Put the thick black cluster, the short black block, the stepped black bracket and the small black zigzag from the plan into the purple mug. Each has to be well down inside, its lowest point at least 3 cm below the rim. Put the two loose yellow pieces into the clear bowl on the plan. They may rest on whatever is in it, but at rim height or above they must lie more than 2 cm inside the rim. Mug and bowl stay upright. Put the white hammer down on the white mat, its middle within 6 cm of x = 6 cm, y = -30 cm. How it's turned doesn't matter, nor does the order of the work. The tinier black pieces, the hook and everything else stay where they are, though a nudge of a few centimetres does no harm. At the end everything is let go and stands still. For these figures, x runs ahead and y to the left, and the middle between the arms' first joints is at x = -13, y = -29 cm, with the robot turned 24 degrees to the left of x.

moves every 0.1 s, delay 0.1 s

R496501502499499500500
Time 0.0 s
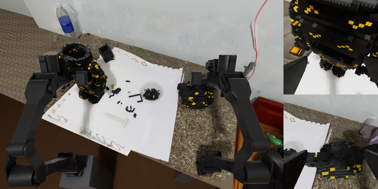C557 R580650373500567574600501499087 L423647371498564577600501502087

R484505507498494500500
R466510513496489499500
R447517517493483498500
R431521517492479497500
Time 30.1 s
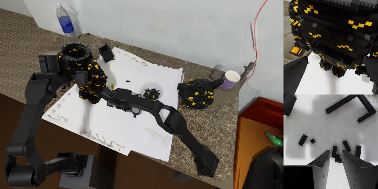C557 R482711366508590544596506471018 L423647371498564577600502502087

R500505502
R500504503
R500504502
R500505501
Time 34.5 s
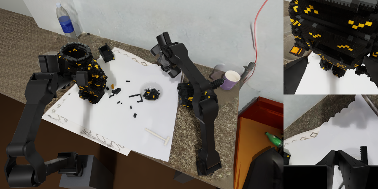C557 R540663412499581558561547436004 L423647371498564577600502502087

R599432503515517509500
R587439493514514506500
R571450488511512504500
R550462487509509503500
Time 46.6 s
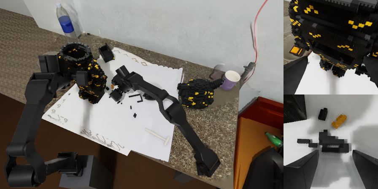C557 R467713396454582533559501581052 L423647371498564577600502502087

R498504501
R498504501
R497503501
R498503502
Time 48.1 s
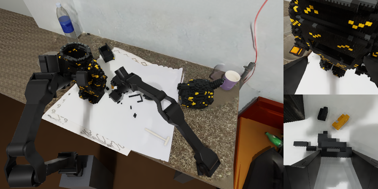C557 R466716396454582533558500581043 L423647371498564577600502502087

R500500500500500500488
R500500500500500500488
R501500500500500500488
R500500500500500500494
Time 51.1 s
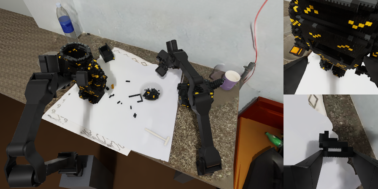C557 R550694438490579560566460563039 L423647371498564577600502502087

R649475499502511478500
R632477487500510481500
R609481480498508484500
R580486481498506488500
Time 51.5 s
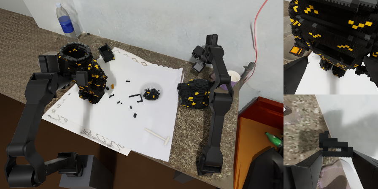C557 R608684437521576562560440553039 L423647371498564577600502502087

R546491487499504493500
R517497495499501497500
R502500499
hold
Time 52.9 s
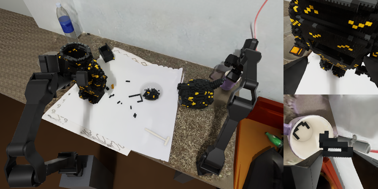C557 R649681413540581542556442559039 L423647371498564577600502502087

hold
hold
hold
hold
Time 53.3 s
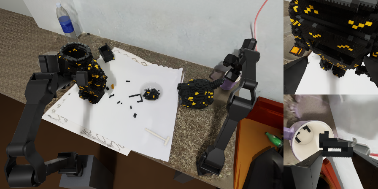C557 R648681413540581543556442559039 L423647371498564577600502502087

hold
R500506500499500501500
R501511501498500502500
R501514501497500502500
R500512501498500502500
R501510501499500502500
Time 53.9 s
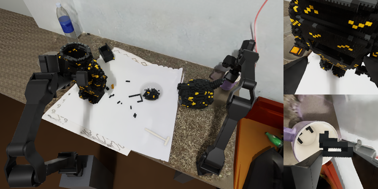C557 R648685413538583540557445561039 L423647371498564577600502502087

R501509500499500502500
R500508501
R501506501499500501500
R501507500
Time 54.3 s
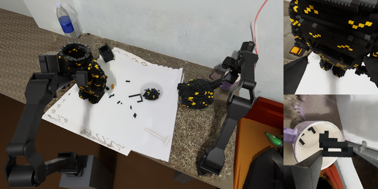C557 R648688413536584539558447562039 L423647371498564577600502502087

R500507500498499501500
R500507500
R500504501
R500505501499500501500
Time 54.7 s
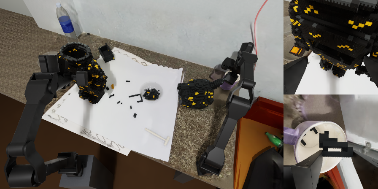C557 R648690413535586538558448563039 L423647371498564577600502502087

R500505501
R500504500
R501504500500500501500
R501505500
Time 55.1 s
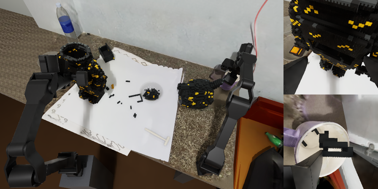C557 R648692414535586537558449564039 L423647371498564577600502502087

R501505501499500501500
R500506501
R501504500499500501500
R500505500
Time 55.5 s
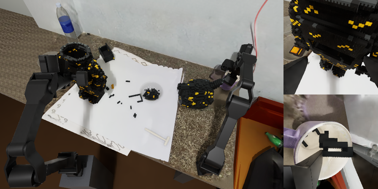C557 R648694414534587536559451564039 L423647371498564577600502502087

R500503500
hold
hold
hold
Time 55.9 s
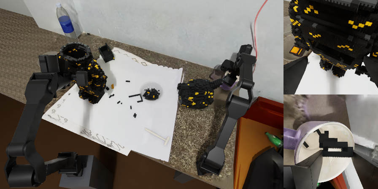C557 R648695414533587535559452564039 L423647371498564577600502502087

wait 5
R500500500500500501514
R501500500500500500510
R500500501500500500506
hold
hold
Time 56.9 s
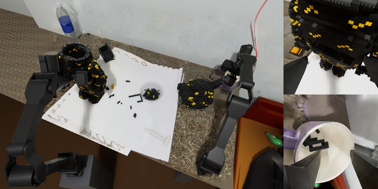C557 R649695414533588536559452564048 L423647371498564577600502502087

hold
hold
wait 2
R499494500501500499500
R499488499502500498500
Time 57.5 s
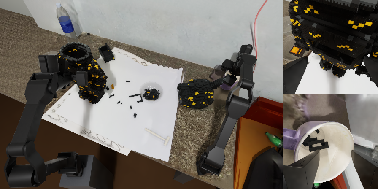C557 R648695414533588536559452564048 L423647371498564577600502502087

R499484499503500498500
R499484499503500498500
R499489499
R499495500
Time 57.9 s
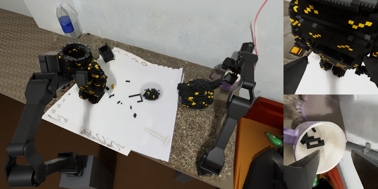C557 R648689414535585539558448563048 L423647371498564577600502502087

hold
hold
hold
R489498510503500500500
R458492535511498502500
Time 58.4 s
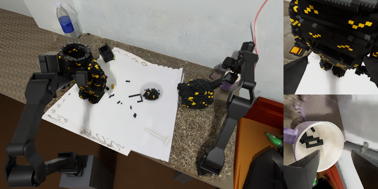C557 R648688414535585539558447562048 L423647371498564577600502502087

R421484559519496505500
R395478567524494509500
R395477556522494510500
R425484534515496508500
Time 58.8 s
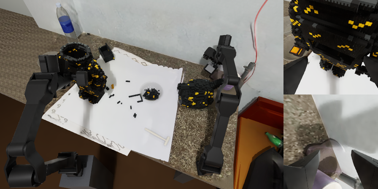C557 R616682436526575561559437551048 L423647371498564577600502502087

R469492513507498504500
R497500502
R504499499
hold
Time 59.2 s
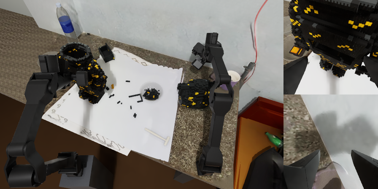C557 R603680442521570569561436546048 L423647371498564577600502502087

hold
hold
R493502501500500501500
R472506505501498504500
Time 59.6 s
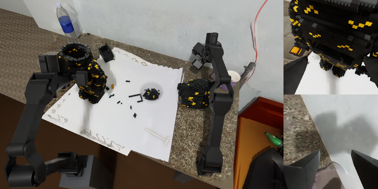C557 R603680442521570569561436546048 L423647371498564577600502502087

R444510509503496508500
R414517509505495512500
R392522503505493516500
R375525493504491519500
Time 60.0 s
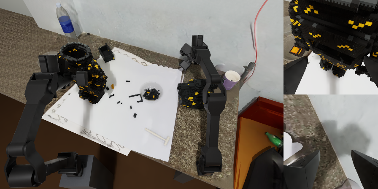C557 R577685444509568573566441547048 L423647371498564577600502502087

R363526480503490521500
R359526464501490522500
R360527448499489523500
R367526434497489524500
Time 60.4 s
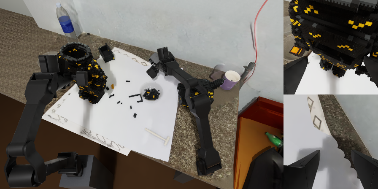C557 R522696434481565574574460554048 L423647371498564577600502502087

R379526423494489522500
R397523419492489520500
R416519421492490517500
R436514430493492514500
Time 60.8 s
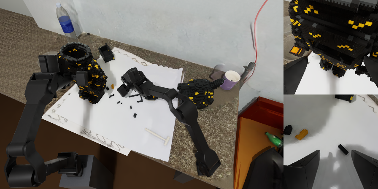C557 R476705403452560564573486567048 L423647371498564577600502502087

R456511446494495511500
R476506467496497506500
R492501488499499502500
hold
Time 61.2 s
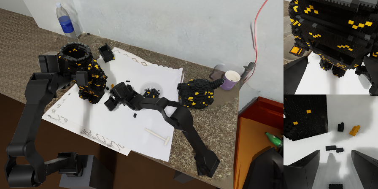C557 R460709384441558556569500572048 L423647371498564577600502502087

R501499502
hold
hold
hold
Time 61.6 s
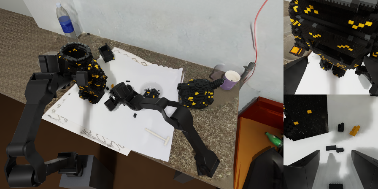C557 R460709384441558556569500572048 L423647371498564577600502502087

hold
R498503501
R497507503
R496507503
R497507503
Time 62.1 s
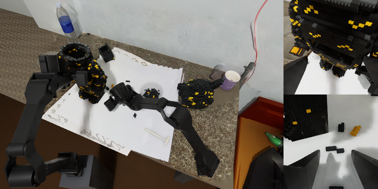C557 R460710385441558556569500572048 L423647371498564577600502502087

R497506503
R499505502
R498504501
R497504502
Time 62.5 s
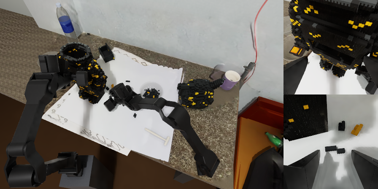C557 R459712386441558557569500572048 L423647371498564577600502502087

R497504503
R498504503
R498503503
R498503503
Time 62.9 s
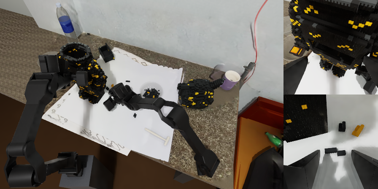C557 R458713387441557557569500572048 L423647371498564577600502502087

R498504503
R497504502
R497503502
R497503502
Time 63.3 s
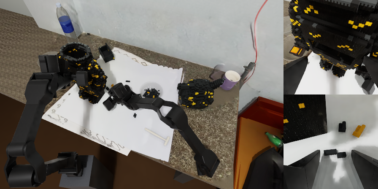C557 R457715388441558557569500572048 L423647371498564577600502502087

R497503503
R498504503
R498503502
R499502500
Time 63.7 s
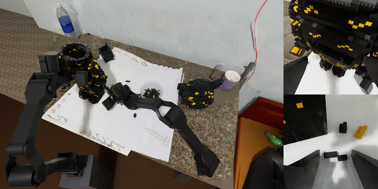C557 R455715389441558557569500572048 L423647371498564577600502502087

hold
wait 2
R500501499500500500494
R501501500500500500494
R500500500500500500488
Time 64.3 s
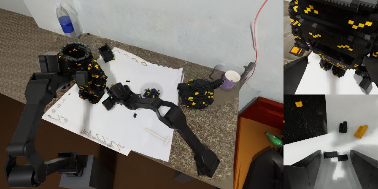C557 R455716389441558557569500572042 L423647371498564577600502502087

R500500500500500500488
R500499501500500501488
R500500500500500500488
R500500500500500500488
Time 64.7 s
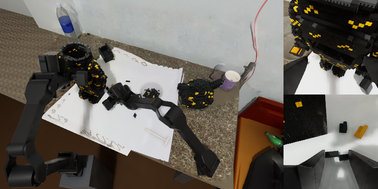C557 R455716389441557557569500572032 L423647371498564577600502502087

R500500500500500500488
R500501500500500500494
R500500500500500500494
R502494499500500500494
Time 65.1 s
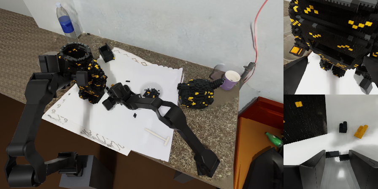C557 R455716389441557557569500572031 L423647371498564577600502502087

R504489499500500500504
R505489500
R506489499
R508489497
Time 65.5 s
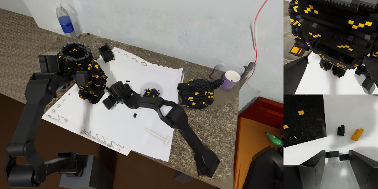C557 R457712389441557557569500572031 L423647371498564577600502502087

R509488498
R509488498
R509489498
R508492498
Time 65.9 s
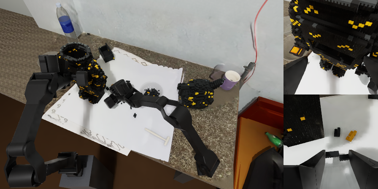C557 R460707388441558557569500572031 L423647371498564577600502502087

R504496498
hold
hold
hold
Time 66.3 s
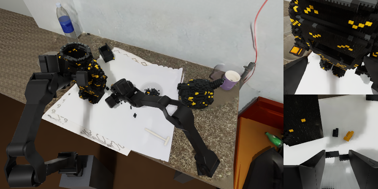C557 R462706387441557557569500572031 L423647371498564577600502502087

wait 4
R503500505500501500500
R513500516499504499500
R529497533498508498500
R547496548497512497500
R564494559497515497500
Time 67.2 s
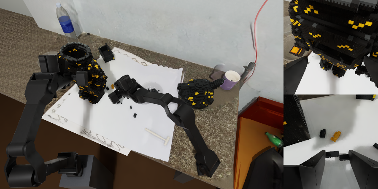C557 R469705396446560560574500567031 L423647371498564577600502502087

R581494564496518496500
R598492566495520496500
R612490563494522496500
R626489556493524497500
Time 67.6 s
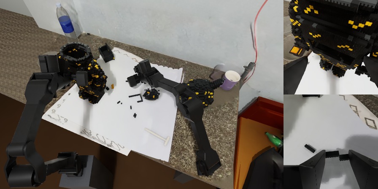C557 R504702421466566567589499546032 L423647371498564577600502502087

R636488545493525498500
R642487532492525498500
R646487517492526499500
R643487501492525499500
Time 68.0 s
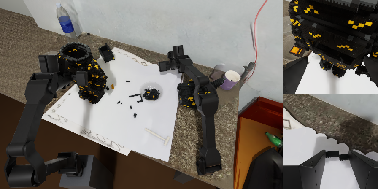C557 R558697438492574567599500512032 L423647371498564577600502502087

R638487488492525500500
R628486476493523501500
R614487468494521502500
R599489463494519502500
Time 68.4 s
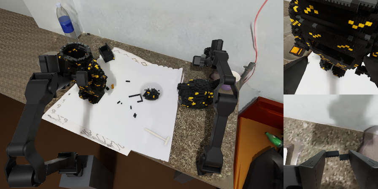C557 R612692432513580558598500478032 L423647371498564577600502502087

R582489462495516501500
R564492465496513502500
R546494473497510501500
R526496483498506501500
